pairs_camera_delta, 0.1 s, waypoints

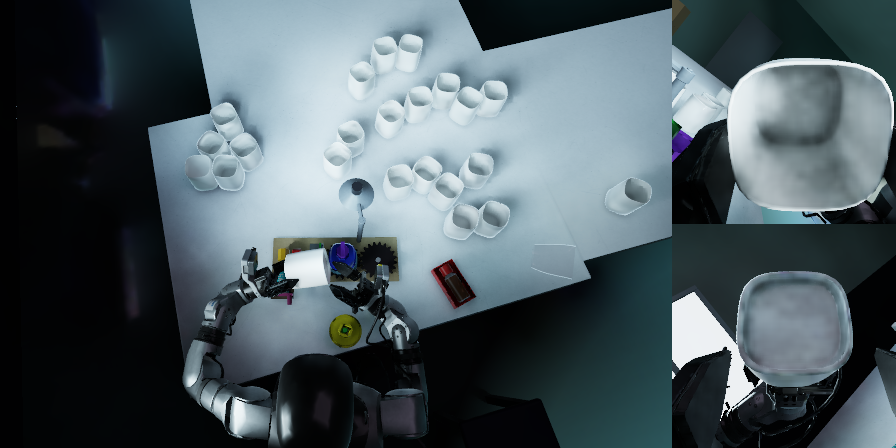R -2 119 956, -79 -55 -28, 6 -51 86, 79. L -90 106 949, 89 -38 -27, -4 52 -85, 71. Camera 1150, 0 -33 -94

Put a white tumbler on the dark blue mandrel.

R: position x=-15 y=-9 z=-6 rotation rx=+0.9 ry=-0.3 rz=-1.0 grip=+1 | L: position x=+0 y=+0 z=+0 rotation rx=+0.1 ry=+0.1 rz=-0.1 grip=-42
